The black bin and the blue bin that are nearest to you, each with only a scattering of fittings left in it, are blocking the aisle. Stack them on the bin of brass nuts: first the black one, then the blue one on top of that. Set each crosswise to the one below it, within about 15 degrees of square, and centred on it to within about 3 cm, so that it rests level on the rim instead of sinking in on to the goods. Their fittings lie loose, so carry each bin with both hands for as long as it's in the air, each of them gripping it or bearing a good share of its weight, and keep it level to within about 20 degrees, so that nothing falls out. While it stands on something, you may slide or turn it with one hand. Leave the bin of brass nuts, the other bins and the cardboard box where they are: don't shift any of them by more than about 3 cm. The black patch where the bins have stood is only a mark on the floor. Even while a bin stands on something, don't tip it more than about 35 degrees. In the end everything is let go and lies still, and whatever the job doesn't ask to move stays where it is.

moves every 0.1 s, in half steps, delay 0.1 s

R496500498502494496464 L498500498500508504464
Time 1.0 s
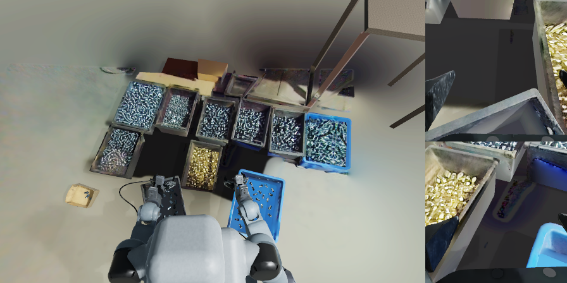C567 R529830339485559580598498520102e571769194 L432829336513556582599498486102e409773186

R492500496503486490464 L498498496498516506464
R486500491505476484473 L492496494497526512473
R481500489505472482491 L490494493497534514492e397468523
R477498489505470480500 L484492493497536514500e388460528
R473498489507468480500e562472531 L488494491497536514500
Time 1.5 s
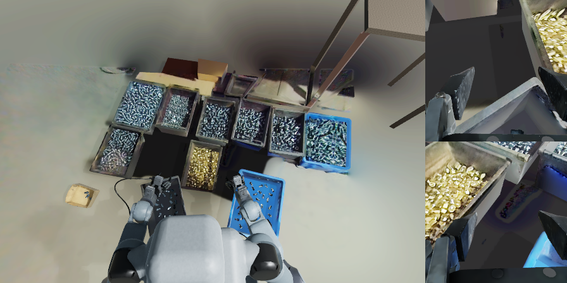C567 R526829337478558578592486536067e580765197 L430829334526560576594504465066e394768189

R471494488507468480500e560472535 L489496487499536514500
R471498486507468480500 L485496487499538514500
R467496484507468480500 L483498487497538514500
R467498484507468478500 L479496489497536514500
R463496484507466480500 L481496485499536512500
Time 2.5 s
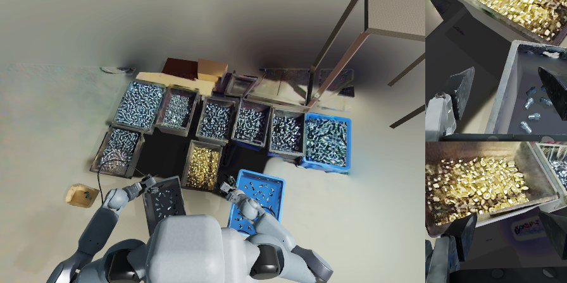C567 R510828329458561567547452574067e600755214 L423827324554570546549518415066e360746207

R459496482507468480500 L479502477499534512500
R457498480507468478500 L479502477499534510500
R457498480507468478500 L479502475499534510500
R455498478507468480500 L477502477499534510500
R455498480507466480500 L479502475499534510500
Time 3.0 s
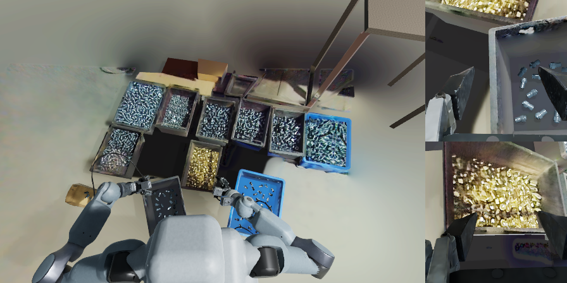C567 R500828324451566558514441579067e603754225 L417827317559576527518521404066e353738214

R457500478507466478500 L477502475499534510500
R457498480507468478500 L479502475499532510500
R455498478507468480500e486518537 L479502475502532508500
R451498479507468482500e480522535 L481504473502532508500
R451500479507468480500 L478506471502532508500
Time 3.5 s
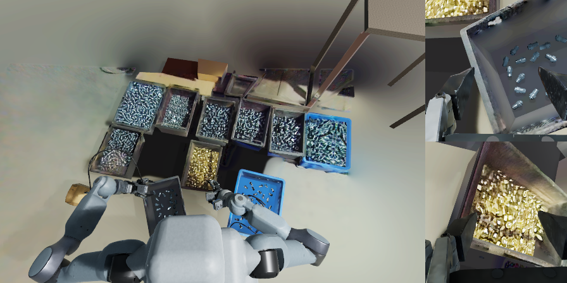C567 R489829318449572547479437575067e602756235 L412827310559580509486521403066e351735220

R453500479507468480500 L480506471502532508500
R453500479507466480500 L480506471501532510500
R455504480507466480500 L482506471502532508500
R455504480507468480500e466524544 L484506471502530508500
R457508480507468480500e464524544 L482510471502530508500
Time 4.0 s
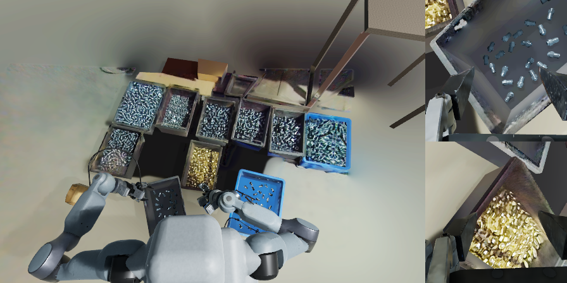C567 R478829313451579537448440560067e596761247 L407829302553585494458520412066e350733223

R457508480507468480500 L484510471504532508500e491482516
R461510482507468478500 L484512471504530508500e491478516
R459510482507466478500 L484512469502530508500
R461512484507466480500 L488512469504530506500
R465512484507468480500 L488512471504530506500
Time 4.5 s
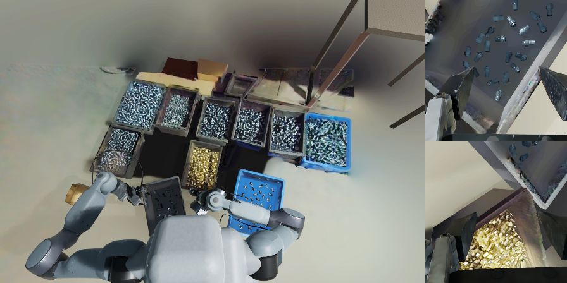C567 R468832308457586529423449537067e586766260 L401832296544588483434518427066e349731226

R467516484507468478500 L490514469504528506500
R465516484507468478500 L489516471504528508500e493480510
R469518486507468478500 L493518472504528506500e491478512
R471518488507468478500 L489518473504530506500
R474520491509468478500 L491520474506528508500
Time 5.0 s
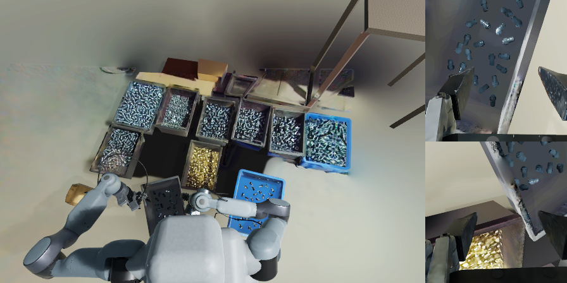C567 R460835303466591523407463510067e573768272 L398836289532592477417516447066e348728228

R476520491509470480500e451488555 L491520476506526508500e487456527
R486514493505480486500e470484544 L499512482502516502500e491464526
R490512497503482488500 L493510488502514504500
R490514495503482488500 L493514490504514504500
R488514495505484488500 L499512486502514504500
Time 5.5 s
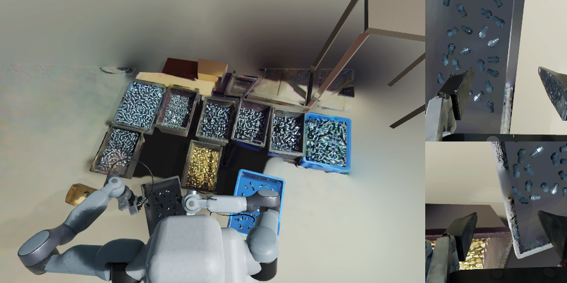C567 R455839301474594521404476488067e564766282 L396840286523594476408513463066e346721232

R492512498505488490500e474482535 L497510490502512504500
R494512498503486490500e478478539 L498510494502512502500
R494510500505486490500 L500510492502512502500
R494512498505486490500 L494510492504512504500
R496510498502490494500 L498506492502508502500
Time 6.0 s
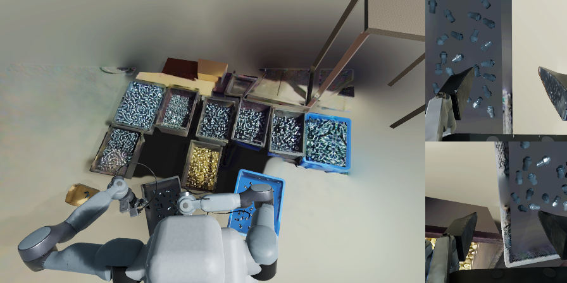C567 R453842300480596521404485475067e557763288 L395843284518595476404511473066e346719235

R500504502e491484522 L502504494
Re495484520 L500500498
hold
hold
hold
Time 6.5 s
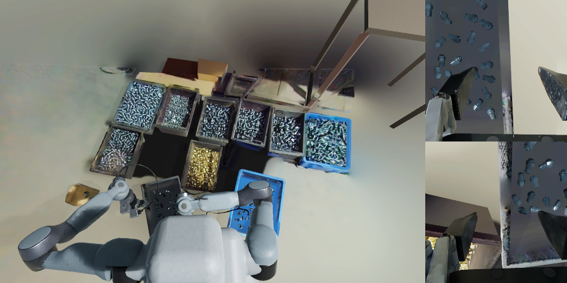C567 R453842300481596521405487472067e555762291 L395844284517596475404510476066e346719235

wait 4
R498516502 L502516502
R496530502 L504530502
R500544502 L506542500
R500546498500502498500 L504546502
R502530498e490498505 L502532502
R500526498e491494510 L500526500e503504514
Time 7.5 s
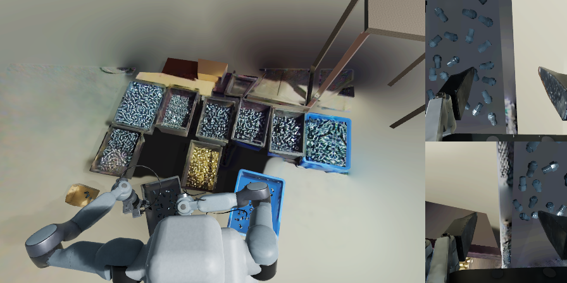C567 R452850300481596521405487473067e554763290 L396851284517595475403511476066e347724237

R500524504 L500526500e503502516
R500526502 L500526500
R500520502 L500522502
R500518498 L502518504
R500518500 L502518500
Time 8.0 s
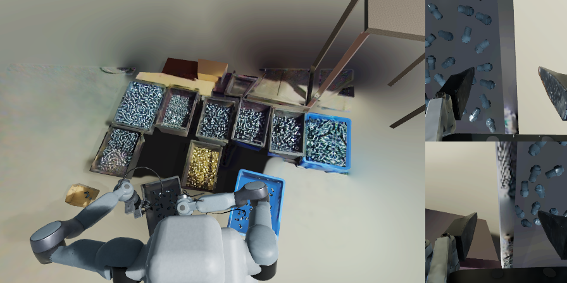C567 R451855300481596521405487473066e552763291 L396856284517595475403511476066e348726240

R498518498 L502518500
R500516498 L500518500e501498516
R500512498 L500514500e501492518
R500506500 L498506502
hold
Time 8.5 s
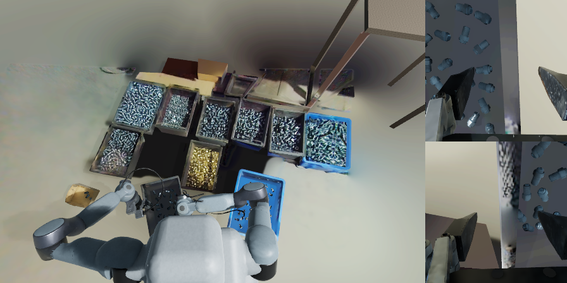C567 R451858300481596521405487473066e551764290 L397860284517595475404511476066e349726243

hold
hold
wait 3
R500502498500500500460 L500502500500498500460
R500504500500500500460 L502504500500498500460
R500504500500500500460 L502504500500500500460
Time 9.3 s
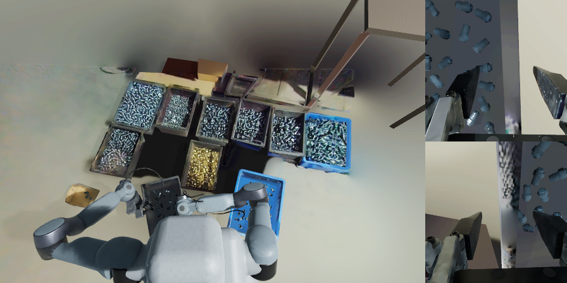C567 R451859300481596521405487473047e551764290 L397860285517596476404510475047e349726243

R500502500500500500463 L502502498500500500463
R500502498500500500474 L498500498500500500475
R500500498500500500489 L498500498500500500489
R502500500500502500492 L498500496500500500492
R502500500500502500492 L498500496500500500492
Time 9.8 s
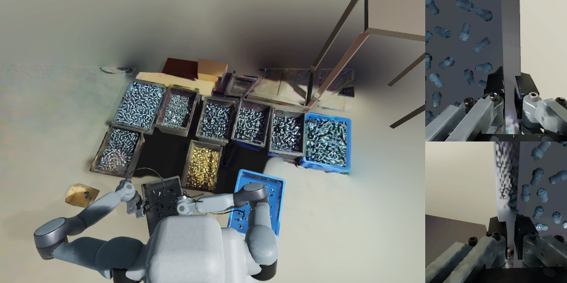C567 R451859300481596521405487473008e551764290 L397860285517596476404511475009e349727243

R502500500500500500492 L498500496500500500492
hold
hold
hold
R500488502 L500488498
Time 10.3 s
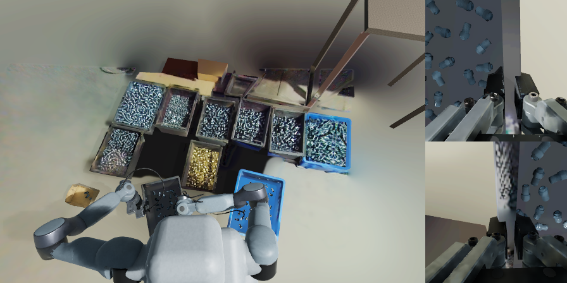C567 R451859300481596521405487473008e551764290 L397860285517596476404511475009e348726243

R500474502 L500474498
R500450506 L502450502
R499430514 L501434510
R499414516 L501418512
R499404514 L501408510
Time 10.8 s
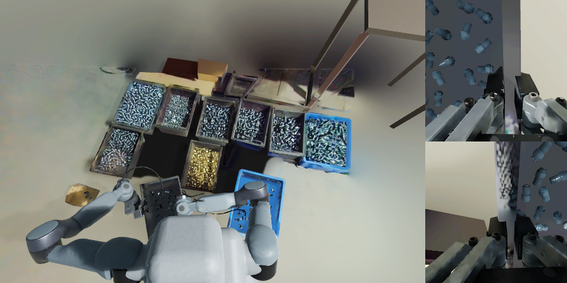C567 R451848298481596520405487473008e552761293 L397848283517595475404510474009e346720240

R499404514e500458540 L501408510
R499410514e495450548 L501414510
R499430516 L501434510
R499448512 L500452508
R499472510e495472524 L500474506
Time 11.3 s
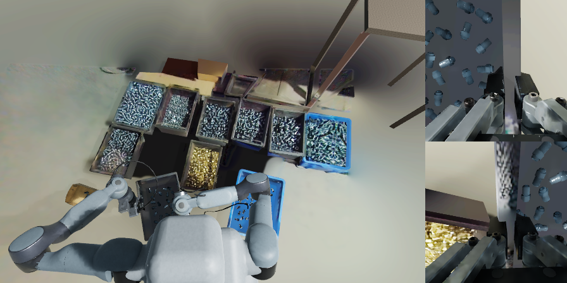C567 R451831298481596520405487473008e552754299 L398831284517595476404511474009e344711235

R499486510e495476520 L500490506
R499494512 L500496506
R497494510 L500498506
R497494510 L500498506
R497496510 L500498504
R500496508 L500498504
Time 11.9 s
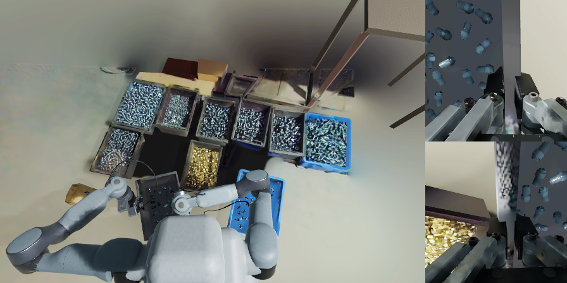C567 R451829299481596521405487473008e552751302 L398829284517596476404511475009e344710234

R500498506
R500498506
R500498504
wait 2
R503484510500498500493 L506486502498498500492
R507470518500496500493 L512470505498496500492
R520470543500488500493e528436536 L529472518502488500492
